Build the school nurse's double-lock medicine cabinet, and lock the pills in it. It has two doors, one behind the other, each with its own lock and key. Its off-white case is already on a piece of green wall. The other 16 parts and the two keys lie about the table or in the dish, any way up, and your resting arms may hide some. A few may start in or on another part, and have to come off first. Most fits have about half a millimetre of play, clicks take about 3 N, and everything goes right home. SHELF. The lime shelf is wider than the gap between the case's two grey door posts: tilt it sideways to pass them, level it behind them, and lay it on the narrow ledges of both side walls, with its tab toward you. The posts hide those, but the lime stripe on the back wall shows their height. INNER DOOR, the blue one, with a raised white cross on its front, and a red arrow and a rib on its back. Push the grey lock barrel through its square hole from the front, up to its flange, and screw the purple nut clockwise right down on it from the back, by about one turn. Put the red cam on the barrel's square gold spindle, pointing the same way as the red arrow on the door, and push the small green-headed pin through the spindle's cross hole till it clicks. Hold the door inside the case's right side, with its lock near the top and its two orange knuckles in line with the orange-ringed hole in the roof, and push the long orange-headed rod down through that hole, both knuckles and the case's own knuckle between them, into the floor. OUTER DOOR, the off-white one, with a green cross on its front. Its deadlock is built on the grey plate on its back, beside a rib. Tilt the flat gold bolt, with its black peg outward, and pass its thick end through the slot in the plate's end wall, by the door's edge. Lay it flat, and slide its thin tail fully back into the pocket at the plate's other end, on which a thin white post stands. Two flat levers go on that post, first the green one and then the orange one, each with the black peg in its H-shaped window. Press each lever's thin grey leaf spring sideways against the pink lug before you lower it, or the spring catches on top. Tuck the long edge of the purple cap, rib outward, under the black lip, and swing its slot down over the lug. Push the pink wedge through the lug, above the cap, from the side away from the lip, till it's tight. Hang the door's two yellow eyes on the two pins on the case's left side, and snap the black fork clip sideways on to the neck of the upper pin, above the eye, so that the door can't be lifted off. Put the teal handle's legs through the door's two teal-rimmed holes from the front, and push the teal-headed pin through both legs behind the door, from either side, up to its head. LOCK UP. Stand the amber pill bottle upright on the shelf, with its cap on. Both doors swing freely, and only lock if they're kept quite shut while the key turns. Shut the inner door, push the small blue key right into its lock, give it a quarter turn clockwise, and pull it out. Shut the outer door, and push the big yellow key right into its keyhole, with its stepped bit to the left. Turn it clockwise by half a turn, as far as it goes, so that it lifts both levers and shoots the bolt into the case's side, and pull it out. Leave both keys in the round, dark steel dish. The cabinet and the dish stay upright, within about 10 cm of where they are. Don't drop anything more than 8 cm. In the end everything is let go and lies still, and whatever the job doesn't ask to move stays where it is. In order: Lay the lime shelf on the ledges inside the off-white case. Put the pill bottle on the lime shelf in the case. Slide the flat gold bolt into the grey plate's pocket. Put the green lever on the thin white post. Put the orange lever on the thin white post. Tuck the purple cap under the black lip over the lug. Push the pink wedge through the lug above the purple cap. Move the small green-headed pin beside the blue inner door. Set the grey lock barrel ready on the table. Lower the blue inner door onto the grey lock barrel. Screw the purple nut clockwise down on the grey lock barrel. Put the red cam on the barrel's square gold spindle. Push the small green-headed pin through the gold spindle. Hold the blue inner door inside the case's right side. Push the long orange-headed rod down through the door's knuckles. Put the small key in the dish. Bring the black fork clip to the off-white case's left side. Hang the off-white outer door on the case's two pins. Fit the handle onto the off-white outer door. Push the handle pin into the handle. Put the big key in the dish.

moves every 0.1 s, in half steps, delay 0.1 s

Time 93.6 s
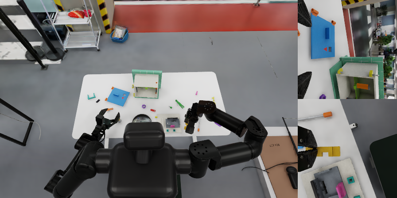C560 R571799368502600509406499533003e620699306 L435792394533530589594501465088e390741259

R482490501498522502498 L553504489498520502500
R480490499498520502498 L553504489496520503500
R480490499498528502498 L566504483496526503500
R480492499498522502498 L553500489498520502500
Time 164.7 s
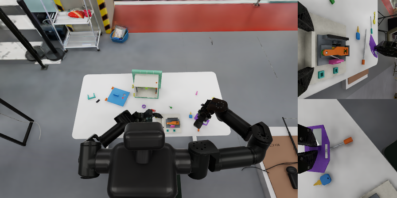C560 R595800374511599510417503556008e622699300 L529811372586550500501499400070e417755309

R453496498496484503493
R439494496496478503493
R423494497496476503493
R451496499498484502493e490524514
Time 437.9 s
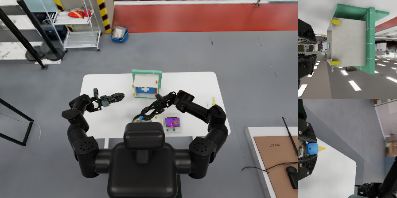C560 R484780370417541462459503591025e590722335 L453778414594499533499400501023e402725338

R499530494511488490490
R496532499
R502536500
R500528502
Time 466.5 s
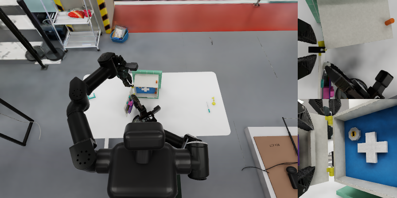C560 R466783417447501585500600499070e561756309 L465763428527596491477497403024e414689354

L496502501
hold
L494474501
L492446501
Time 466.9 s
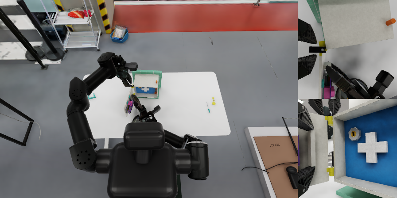C560 R466783417447501585500600499070e561756309 L464763428526596491477497403024e413688354

L489436506504496499540
L487444506504494497540
L470482500505482495540
L458512500507468493531
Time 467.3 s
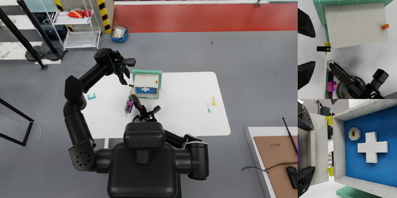C560 R466783417447501585500600499070e561756309 L461753428527596494482499402057e409684353

L449530495507464493520
L455532494507466493511
L454532492507466493500
L454532492509464493500
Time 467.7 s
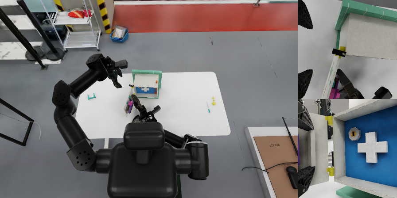C560 R466783417447501585500600499070e561756309 L450759428532595507509505400082e397687346

L455530494509464491500e450536461
L455530494507466491500e456538462
L455530494507464491500
L453530494509464493500
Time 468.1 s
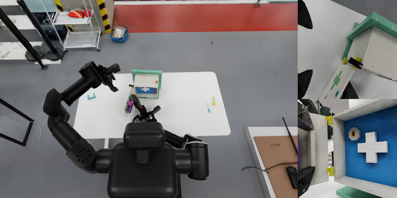C560 R466783417447501585500600499070e561756309 L439765428533592522535509407082e387693338

L451530495509464493500
L453530494507464493500
L451530497507464493500
L451530497509464491500
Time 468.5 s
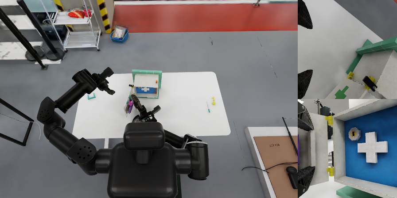C560 R466783417447501585500600499070e561756309 L429772427530588536560513421082e380698331

L449532495509464491500
L449532495507464493500
L449530495507464493500
L449530497509464493500
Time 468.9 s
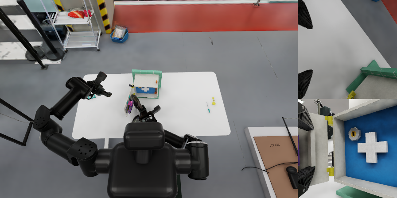C560 R466783417447501585500600499070e561756309 L418779426523584549579513441082e376703323

L447532495509462493500
L449534495507464493500
L447534495507464493500e491526467
L445534496507462493500e494526469
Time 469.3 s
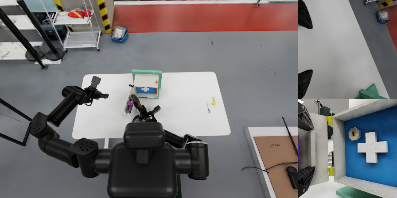C560 R466783417447501585500600499070e561756309 L408785426513580559593511465082e373707316

L445534494507462491500
L445532494507464493500
L443534494507464495500
L445536494507462493500
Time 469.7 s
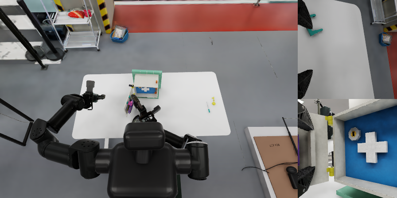C560 R466783417447501585500600499070e561756309 L397791426500575566599507492082e371711310

L449534493507466493500
L457528494505472495500
L467522495503476495500
L484512498502488498500
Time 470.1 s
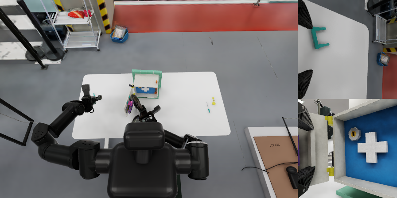C560 R466783417447501585500600499070e561756309 L387798424488572568599502515082e372715308

L486510500502490498500
L482508501504488497500
L483512496502488498500
L486510498502490498500
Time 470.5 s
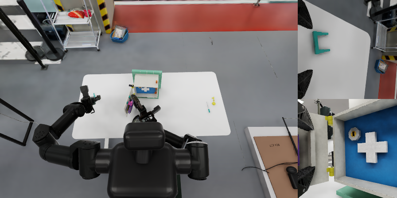C560 R466783417447501585500600499070e561756309 L384800424483571568597500524082e372716307

L486506502502490498500
L484508500502490500500
L488508500502490500500
L492508497502494498500
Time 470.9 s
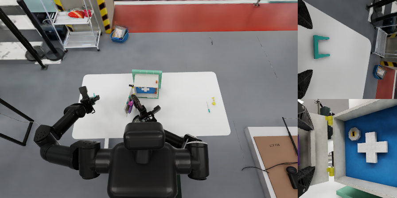C560 R466783417447501585500600499070e561756309 L381801424479571568595499530082e373718307

L496502501
L496498501
L496498501
hold
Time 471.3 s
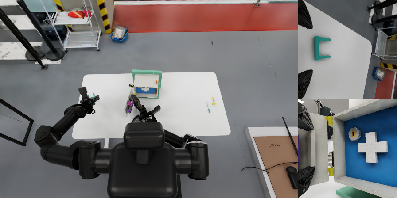C560 R466783417447501585500600499070e561756309 L381802424479570568595498532082e373719307

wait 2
L495518511500498500500
L493532519
L497536519
L494528513498498502500
L495520509
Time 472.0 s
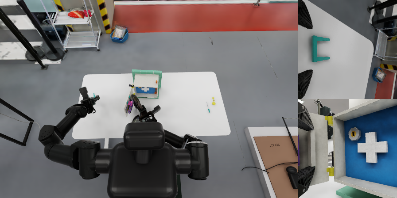C560 R466783417447501585500600499070e561756309 L379808427478570568594498533082e376722309

L497516508
L497516508
L501516508
L501514508
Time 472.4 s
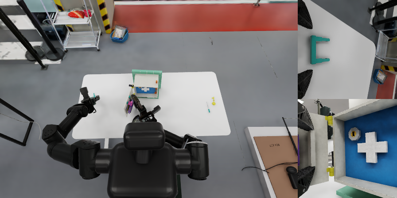C560 R466783417447501585500600499070e561756309 L378811429477571567594499534082e378724312

L499512508
L499512506
L501508504
L500504502
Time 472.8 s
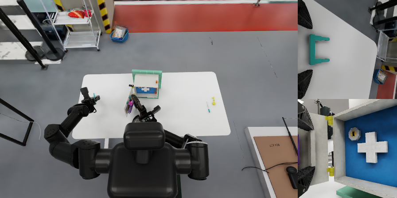C560 R466783417447501585500600499070e561756309 L378813430477571567594499534082e380725313

hold
hold
L504500501
L504500501
hold
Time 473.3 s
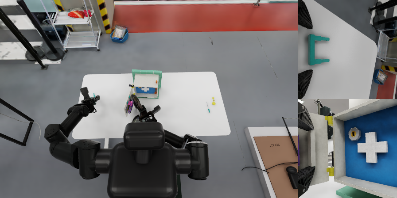C560 R466783417447501585500600499070e561756309 L378813430477571567594499533082e380726313

hold
hold
L500500500500500500460
L500500500500500500460
L500500500500500500460
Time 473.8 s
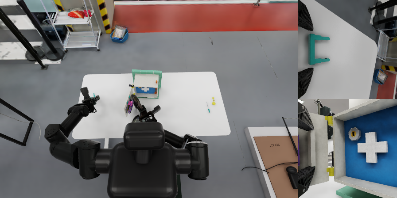C560 R466783417447501585500600499070e561756309 L378814430477571567594499533070e380726313

L500502500500500500460
L500500500500500500460
L500500500500500500460
hold
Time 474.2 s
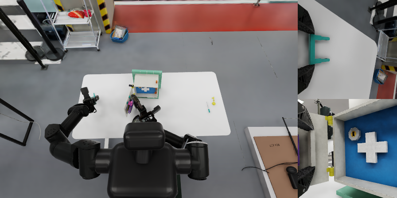C560 R466783417447501585500600499070e561756309 L378814430477571567594499533063e380725313

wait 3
L500472500
L500444500
L505430503502506500490
L516440500502514500490
L531460492502526500490
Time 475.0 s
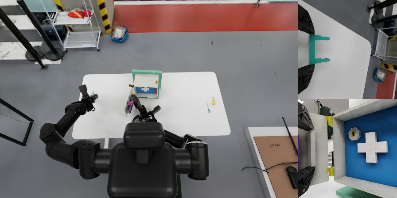C560 R466783417447501585500600499070e561756309 L379804430479571567595499530063e376721311

L543470488502536500490
L542478484500538500490
L542480484500538500490
L542478486500536502490
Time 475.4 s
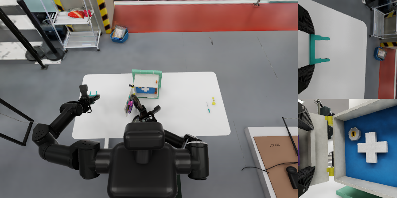C560 R466783417447501585500600499070e561756309 L387799427498570571600498505063e371714307

L542478484500536502490
L544476486500538500490
L540478484500538500490
L542478486502536500490
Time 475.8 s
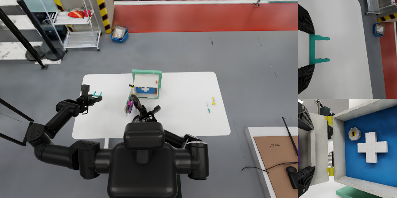C560 R466783417447501585500600499070e561756309 L397794424517571569597498477063e369710306

L542478484500536500490
L542478484500538500490
L540476486502536502490
L540478486502536502490
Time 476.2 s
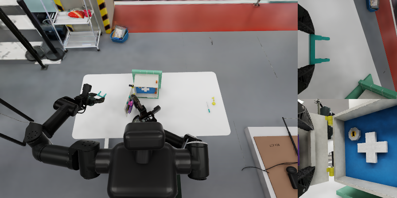C560 R466783417447501585500600499070e561756309 L406790420536571561587498451063e368707305

L544476486500538500490
L541476488500536500490
L541478488502536500490
L543478488502536500490e508514511
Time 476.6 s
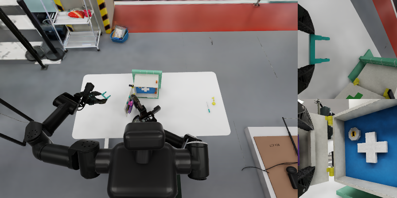C560 R466783417447501585500600499070e561756309 L415786417551571549570498429063e369707307

L541478488500536500490e510516515
L543476488502536498490
L539476491502536500490
L541480488500536500490
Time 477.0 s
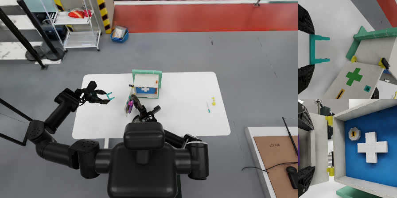C560 R466783417447501585500600499070e561756309 L424782413563570533548498412063e371709310

L543476488502536500490
L541478488502536500490
L541478488502536500490
L541478488502536500490
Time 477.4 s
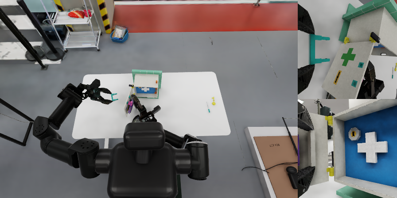C560 R466783417447501585500600499070e561756309 L433778409570570514521499402063e374711317

L541478488500536500490
L539480491500534500490
L531484492502528498490
L523488495502522500490
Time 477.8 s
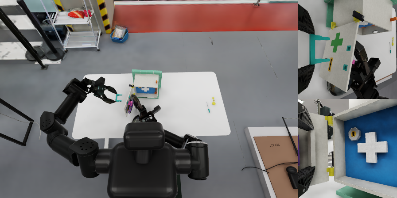C560 R466783417447501585500600499070e561756309 L442774406571570496495499400063e380713324

L512494498500510500490
L512492498500510500490
L509494495500512500490
L516492498502512500490
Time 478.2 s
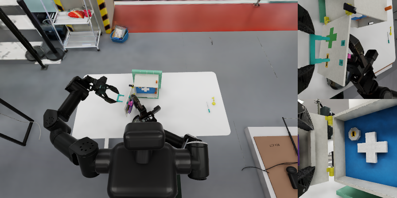C560 R466783417447501585500600499070e561756309 L445772405570570488485498401063e383713328

L512494496500510500490
L512492496500510500490
L512494498500512500490
L510494499502508500490
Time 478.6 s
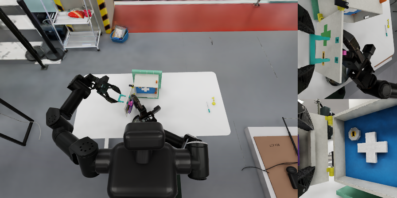C560 R466783417447501585500600499070e561756309 L448771404569570482477498403063e385713330

L504498501
hold
hold
hold
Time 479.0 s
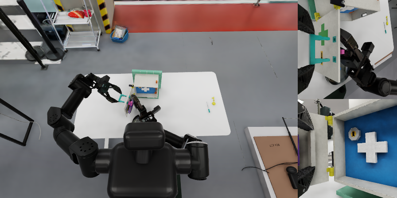C560 R466783417447501585500600499070e561756309 L449770404569570481475499403063e386714332

L506500499498500502490
L512498498
L518496498498502502490
L514498498
L508498499
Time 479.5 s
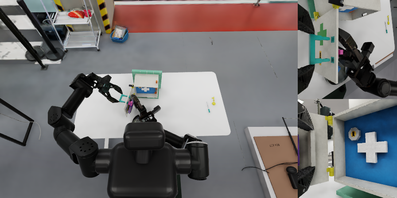C560 R466783417447501585500600499070e561756309 L450770403568571480475497403063e386713332

hold
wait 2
R496500501 L508500497
R492500503 L511500494502500502490
R492500503 L507502495
